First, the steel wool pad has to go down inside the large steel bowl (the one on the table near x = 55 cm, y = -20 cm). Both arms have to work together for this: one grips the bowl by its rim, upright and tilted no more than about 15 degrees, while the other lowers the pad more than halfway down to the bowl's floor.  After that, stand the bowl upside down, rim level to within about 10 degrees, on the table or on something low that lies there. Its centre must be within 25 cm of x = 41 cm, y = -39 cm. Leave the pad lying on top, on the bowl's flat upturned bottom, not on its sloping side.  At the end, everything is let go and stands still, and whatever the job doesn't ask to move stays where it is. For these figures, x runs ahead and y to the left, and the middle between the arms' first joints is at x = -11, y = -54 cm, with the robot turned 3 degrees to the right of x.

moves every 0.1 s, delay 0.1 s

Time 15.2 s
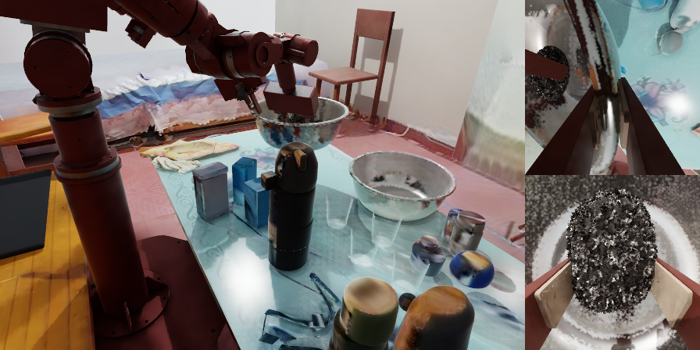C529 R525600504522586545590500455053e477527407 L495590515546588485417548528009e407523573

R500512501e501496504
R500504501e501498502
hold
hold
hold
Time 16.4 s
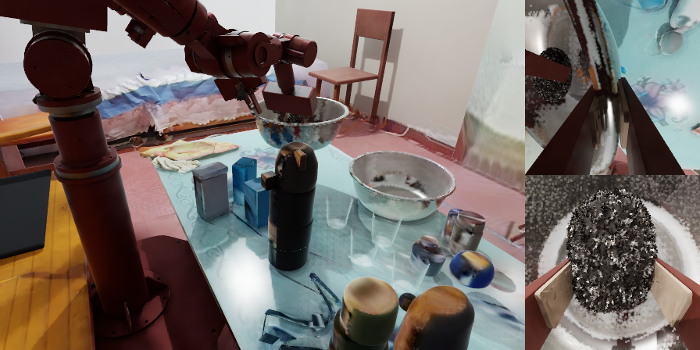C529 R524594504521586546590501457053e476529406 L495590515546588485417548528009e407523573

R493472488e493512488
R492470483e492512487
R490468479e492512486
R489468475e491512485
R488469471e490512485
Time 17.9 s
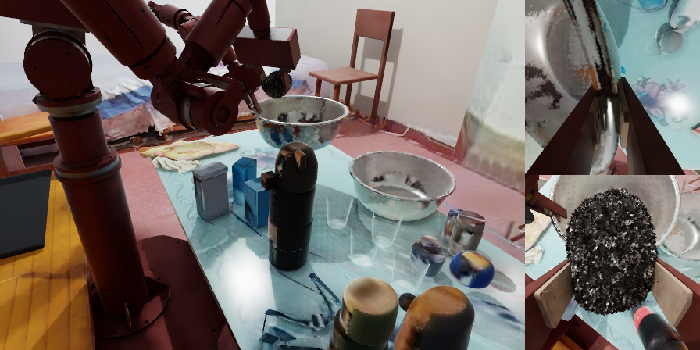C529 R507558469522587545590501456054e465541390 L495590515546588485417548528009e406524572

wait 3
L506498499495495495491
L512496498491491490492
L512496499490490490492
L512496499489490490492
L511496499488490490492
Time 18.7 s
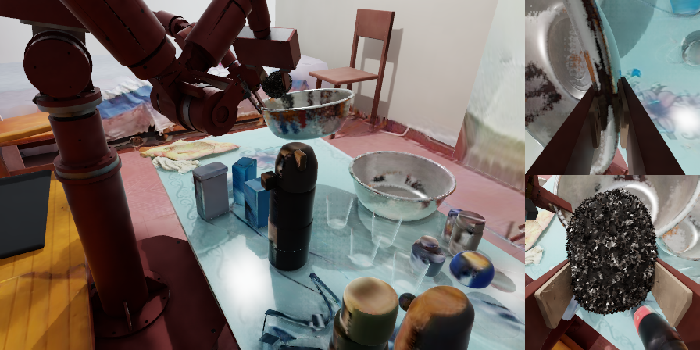C529 R507558469522587545590501456053e465541390 L501587514562576480423564506009e398529570

L510497498488491491492
L511497498488491491492
L511496498487491491491
L511496498487492491492
L511496498487492491492
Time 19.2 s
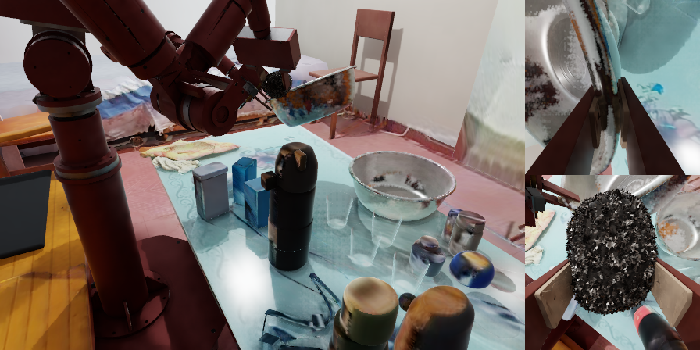C529 R507558469522587545590501456053e465541390 L508585514578558477438574476009e387538562

L510496498486493492492
L510496497485493492492
L510496498485493493492
L510496497485494493492
L505499498491497496492
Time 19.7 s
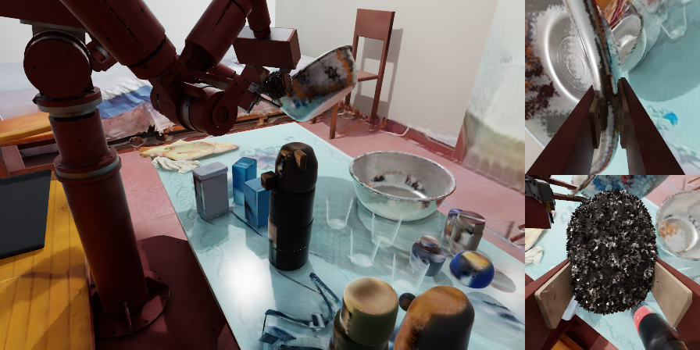C529 R507558469522587545590501456053e465541390 L514583513589539475454571447009e380545548

L505498498492497496492
L508496499488496495492
L506497498491497496492
L505497499491498496492
L506497498489498496492
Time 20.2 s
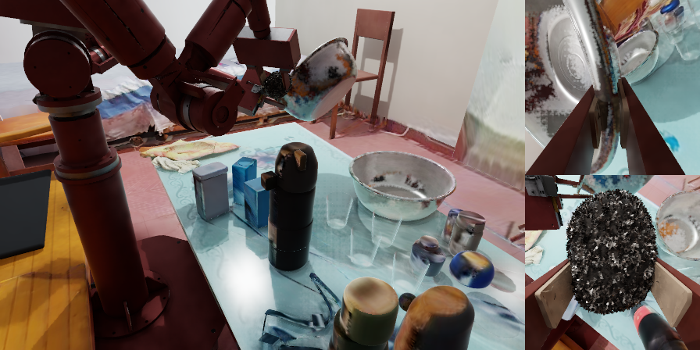C529 R507558469522587545590501456053e465541390 L517581512593527474462564433009e379547539

L506497499490497496491
L504497499495498498491
L503498499494499498491
L504498500491499497491
L505498500492498498491
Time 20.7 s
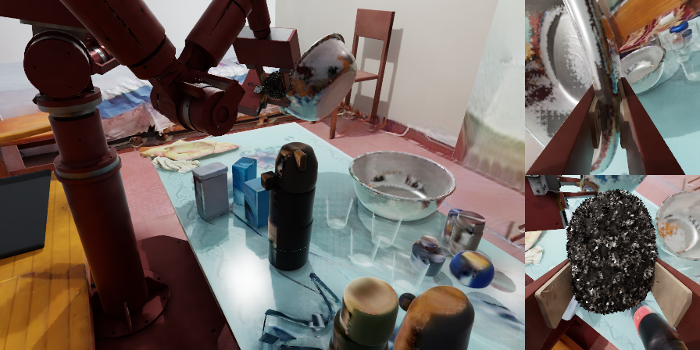C529 R507558469522587545590501456053e465541390 L519581512595518473468553421009e381547535

L505498499493498498492
L502499499496500498491
L502498500496500499491
L503498500494499499491
L503499500494499498491
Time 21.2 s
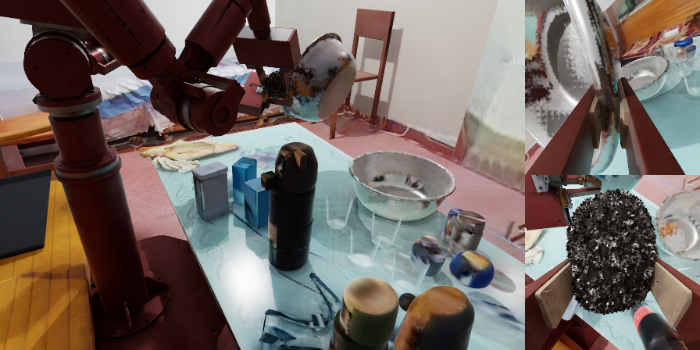C529 R507558469522587545590501456053e465541390 L521580512596513474471544415009e383547534

L503498500494499498491
L503498500494499499491
L502498499496500499492
L502498499495500499492
L503499500493499499491
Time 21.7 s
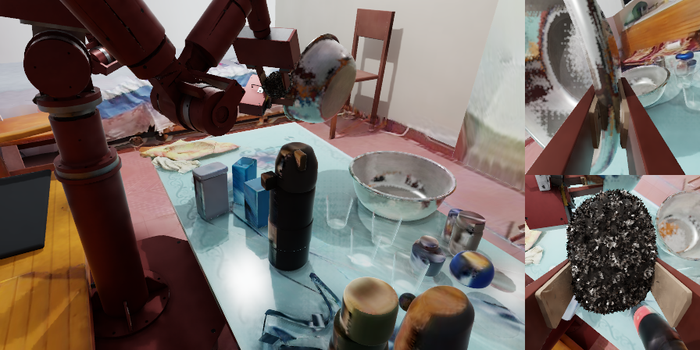C529 R507558469522587545590501456053e465541390 L522579512596508474473535410009e385546534

L503499500492499499491
L503498499492500499491
L502498500495500499491
L502498500492500500492
L502499500486500501491
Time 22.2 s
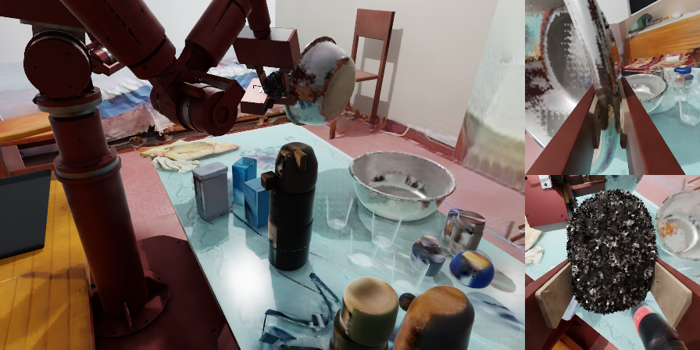C529 R507558469522587545590501456053e465541390 L524578512597503474474519405009e388546534

L502499500490499500492
L501499500487500503492
L501499499480500506491
L500500500476500506492
L500500500473500507492
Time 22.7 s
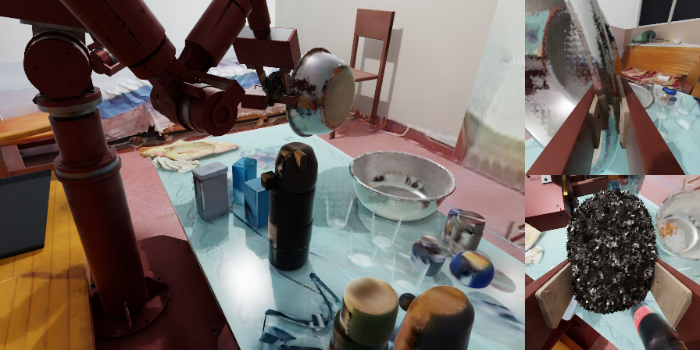C529 R507558469522587545590501456053e465541390 L524578511597501474475481405009e389545535

L500500501472500507492
L500500501471500507492
L500499500471500508492
L500499500471500508492
L500500500471500508492
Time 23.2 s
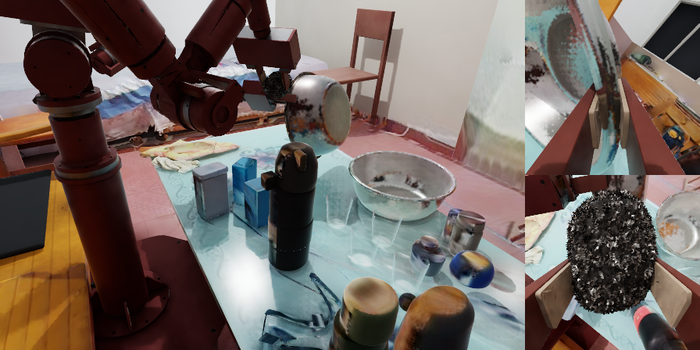C529 R507558469522587545590501456053e465541390 L524578512597501474483429432009e390545539

L500500500470500508492
L501499500472500507492
L501499501474500507492
L500500501476500506492
L500500500478500505492
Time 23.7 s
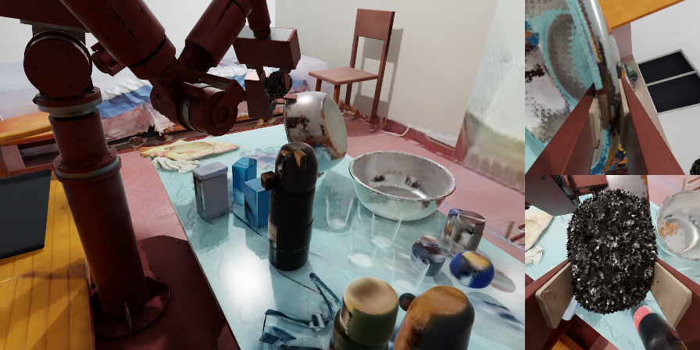C529 R507558469522587545590501456053e465541390 L524578512597501474495402479009e391544542

L500500500482500505492
L500499500485500504492
L500500500492500502492
hold
hold
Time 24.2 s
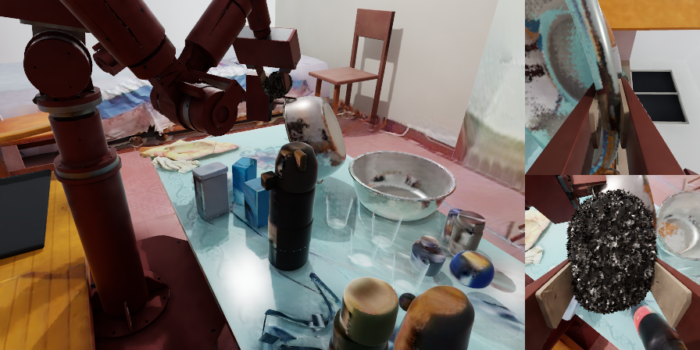C529 R507558469522587545590501456053e465541390 L524578511597501474501400501009e392543544

hold
L500506500500502500492
L500511500500503500492
L500513500501504500492
Re510501494 L500509500500503500492
Re513501493 L496505502
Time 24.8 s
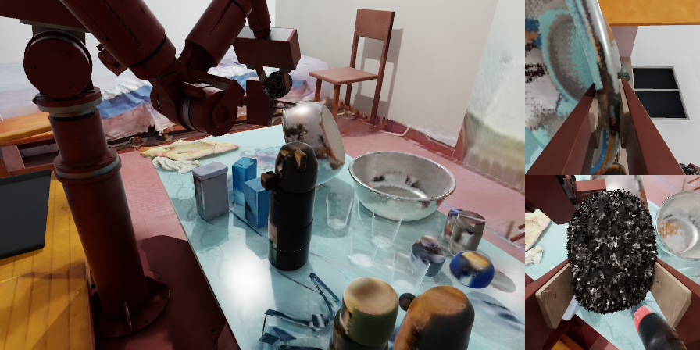C529 R507558468521587545590501456053e466542389 L524583512595501469501400500009e395542545

L491506503
L489506504
L493504502
L493505502
Re510500495 L490508503
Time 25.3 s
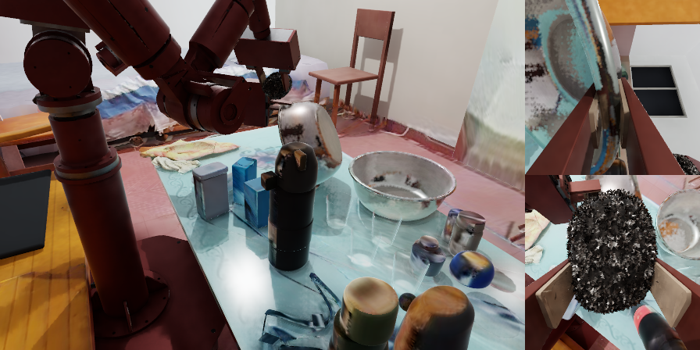C529 R507558468521587545590501456053e469542388 L520583513595499469499400501009e394542546

Re511500494 L488509504
L493506502
L494507502501500502491
L490509503
L488511504
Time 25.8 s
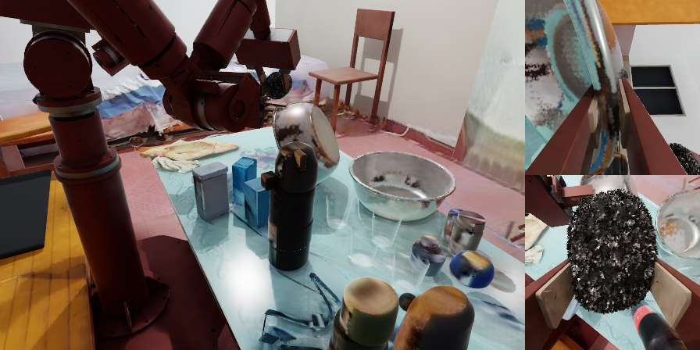C529 R507558468521587545590501456053e471542387 L516586514595499469499400500010e390543547

Re507500496 L489512504
Re508500496 L489512503
L489511503
L494508502500500501514
L499504501500500501511
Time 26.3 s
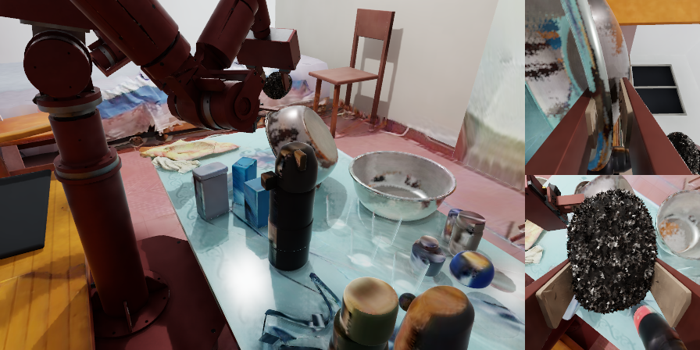C529 R507558468521587545590501456053e473541386 L511591516595500469500400500017e388543547

L500501500500500501505
hold
hold
hold
L495505502
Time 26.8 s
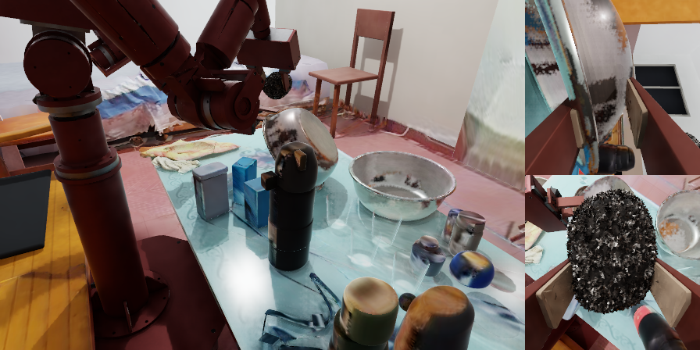C529 R507558468522587545590501456053e473541386 L510592515595502469502400500023e387543547

L491508503501500501500
L490509503
L493506502
Re506500497 L494506502500500502500
Re507500496 L492508503
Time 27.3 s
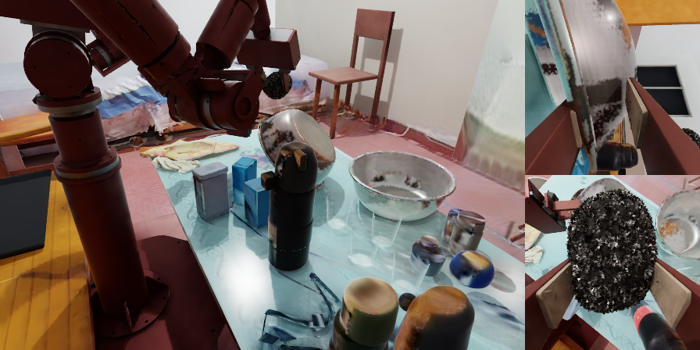C529 R507558469521587545590501456052e473541386 L506596517595504469504400499023e385544548

L490510503501500502500
L494506502
R501502503500499499490 L495506502
R503505505500498498490 L492509502
R504506506500498498490 L491510502500500502500
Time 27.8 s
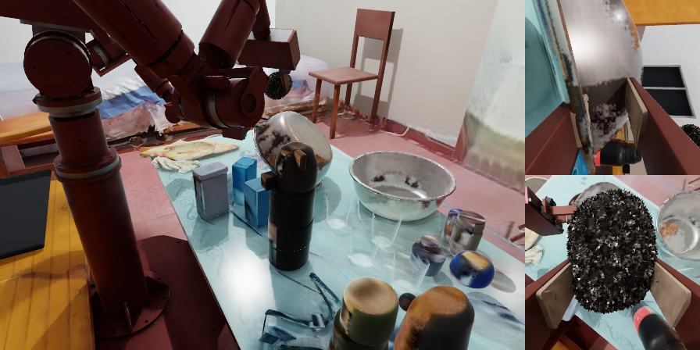C529 R508559470522586546590500457052e475541385 L502600519595506469505400498023e383544549

R504506507500498498490 L494508501501500503508
R504507508500497498490 L496506502501500503508
R505508508500497498490e507499497 L497505501501500503511
R505508508500497497490e508499497 L498505501501500503509
R505508508500496497490 L498506501501500503511
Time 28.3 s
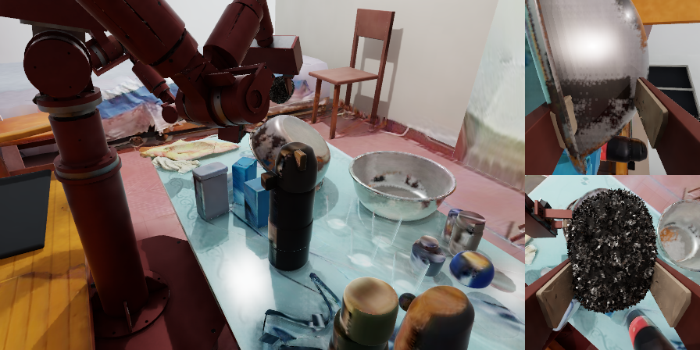C529 R510563474523585547592496462052e477541384 L500604519594512469512401497039e381544550

R505508508500497498490 L498506501501500503509
R505508509500497498490 L498506500501500504511
R505508509500496498490 L499505500501500504509
R505508508500497498490 L501509500502500505508
R504508508500497497490 L502513500502500506506
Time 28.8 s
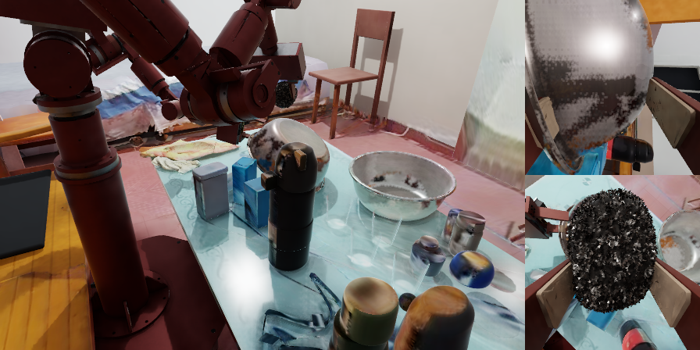C529 R513567478524584548594492468052e478541384 L499607519593520469519402494062e380544551

R504507507500497498490 L502512499502500506500
R504507508500497498490 L503512499502500506506
R505508509500497497490 L503513499502500506506
R505508508500497498490 L504512498502500506500
R504507508500497498490 L502513499501500505500
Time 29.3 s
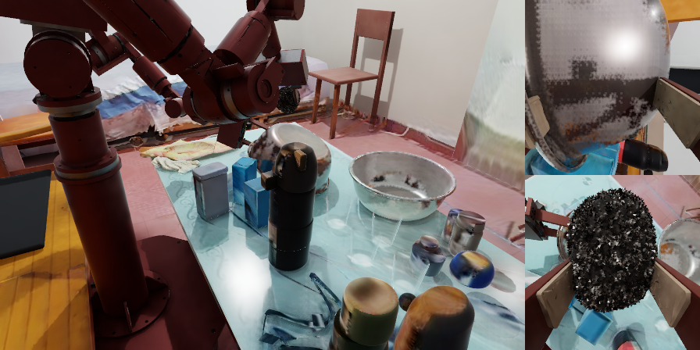C529 R516572482525583549596488473052e479540384 L501614519590531470530405491071e381544550

R504508508500497498490 L499514500501500504500
R503506506 L499510500
R503505506500498498490 L499511500501500502500
R504507508500497497490 L500514500501500503500
R504505506 L500510500
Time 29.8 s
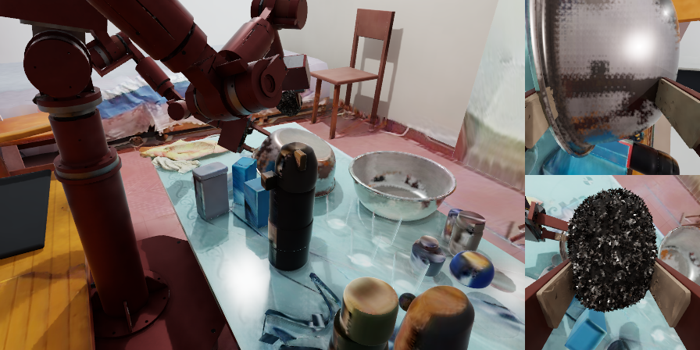C529 R518576486526582550596484478052e480540385 L501620519589536471534407489073e385544548

R503505506500498499490 L500510500501500503514
R504507507500497498490 L500514500501500504500
R503506505 L500510499
R503506506500498499490 L498507500
R504508508500497498490 L496509501
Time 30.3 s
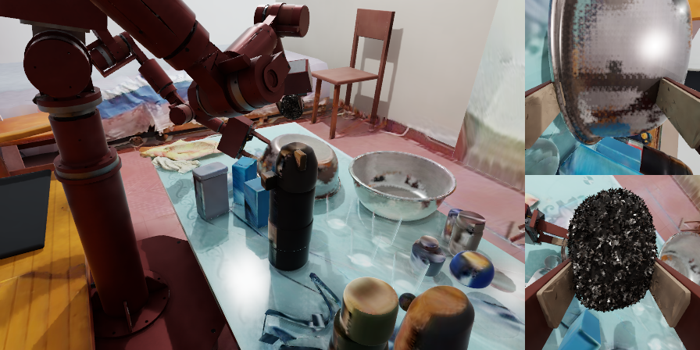C529 R520579489526582551596481481052e481539386 L500626519587541472539409488075e388544545

R504509508 L495509502
R503509507500498499490 L495509501
R503509507500498498490 L496510501
R504509507500498498490 L496509501
R504509507 L495508501502501503500
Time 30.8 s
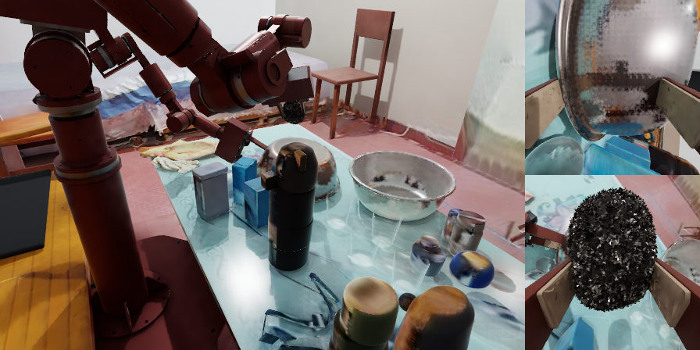C529 R522585493526581552596478485052e482538388 L497632520587541472539409488075e390544542

R503509507 L495508501502501506500
R502509506500499499490 L493500503501500504500
R503510506 L491493503
R503511506 L490491504
R503511506 L490492504
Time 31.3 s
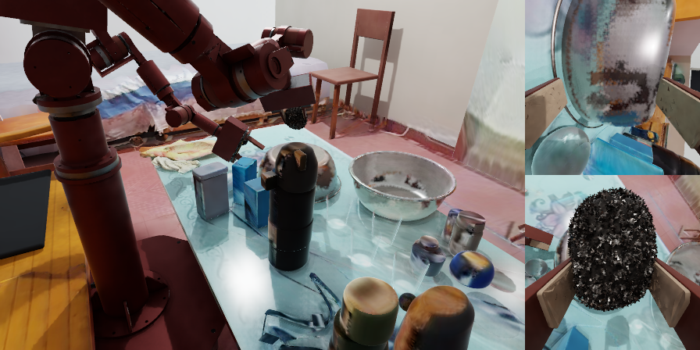C529 R523590497526581553596478486052e482537391 L494630521585545472543411486074e384544547

R502511506500499500490 L490492504500499501500
R502510506 L490491504
R503510505500499499490 L489491503
R503510505e495498508 L490492503500500501500
R501506504e495498507 L494496502
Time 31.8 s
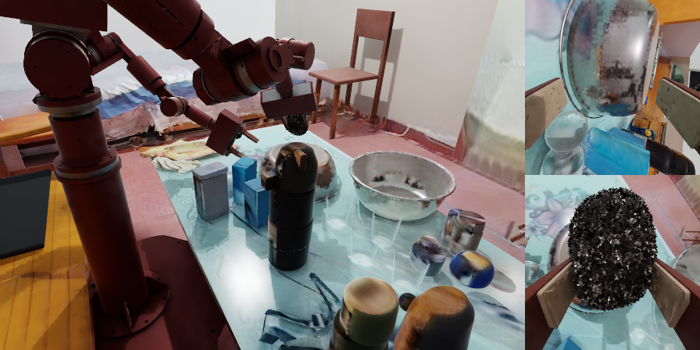C529 R525596500527581553596476488052e482535394 L489625523585546473544411487074e374544551

R500506503 L495495502
R502508503 L495492501500500501500
R502508504 L495493501
R501506504 L495493501500500501500
R501506503 L495494501
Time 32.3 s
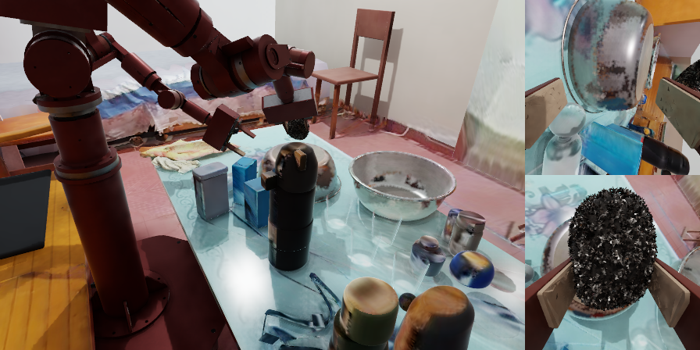C529 R526600501526581553596477487052e481534396 L487621523584547473545412487074e368545552

R501506503 L496495501
R501505503 L497495501501500501500
R501504503 L497495501
R501503502 L497496500
R501503502 L497497500
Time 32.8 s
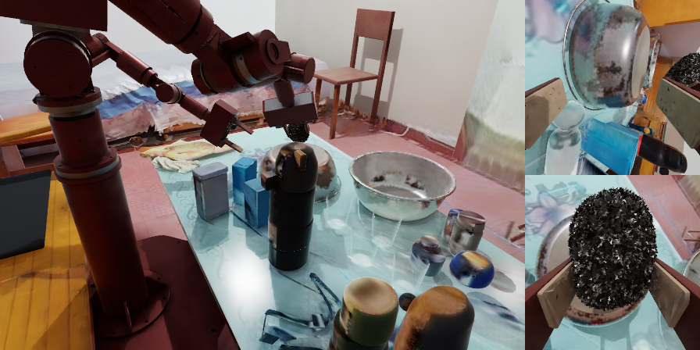C529 R526603503526581553596477487051e481533398 L485618524583548473546412486074e364545551

R501503502 L497497500
R500503502 L498497501
R500503502 L498498501
R500502502 L498498500
R501502501 L498498500500500501500
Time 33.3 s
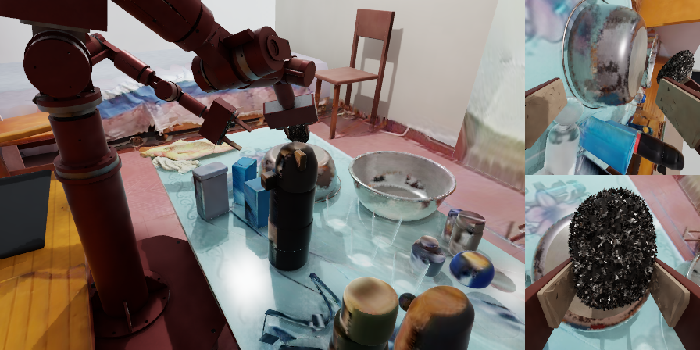C529 R527604503526581553596477487051e481532400 L484617524583548473546412486074e361545551

R501502501 L498498500
R500501501 L498498501
R500501501
R500502501 L499499500
R500502501 L499498500
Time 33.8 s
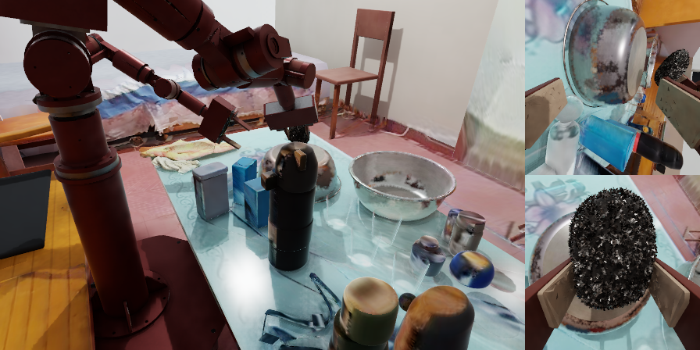C529 R527605504526581553596477487051e481531401 L484616525583549473547413486074e360545550

R500502501 L499498500
R500502501 L499498500
R501501502 L499498500
R501501502 L498499501
R500502501 L498499500500501501500
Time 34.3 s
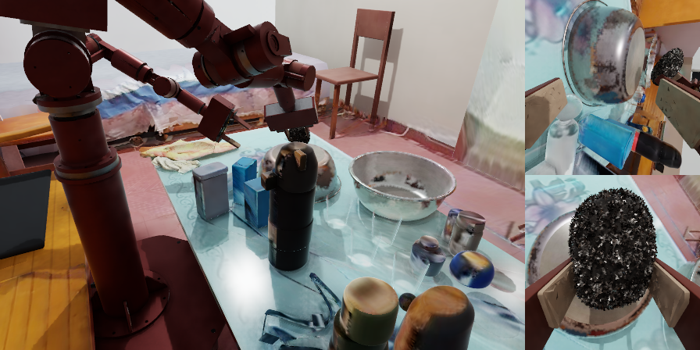C529 R527606504526581553596477487051e481531402 L483614525583549473547413486074e359545550

hold
hold
Re495499503
Re495500503
hold
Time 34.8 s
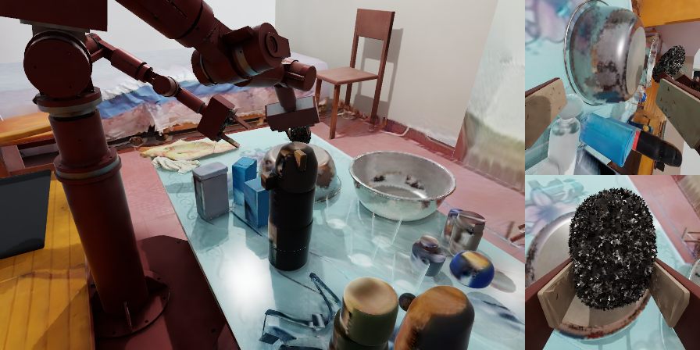C529 R528606505527580553596476487051e480530402 L483614525583550473547413485074e359545550

hold
hold
R500504500
R499508501
R499508501
R499507501
